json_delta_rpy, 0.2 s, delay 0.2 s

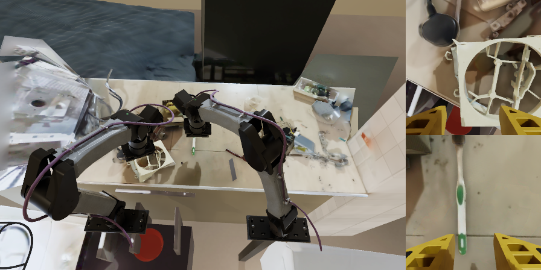R 336 16 77, 25 0 -97, 4 -100 1, 30. L 212 224 113, 16 22 -96, 45 -88 -12, 42. Camera -193 -21 877, 55 2 -84, 5 -100 1

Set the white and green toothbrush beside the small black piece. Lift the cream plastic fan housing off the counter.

{"right": {"position": {"x": -0.1, "y": 1.8, "z": -1.9}}, "left": {"position": {"x": -0.6, "y": -0.9, "z": -2.2}, "rotation": {"roll": 0.1, "pitch": 0.1, "yaw": 0.3}, "grip": 0.35}}
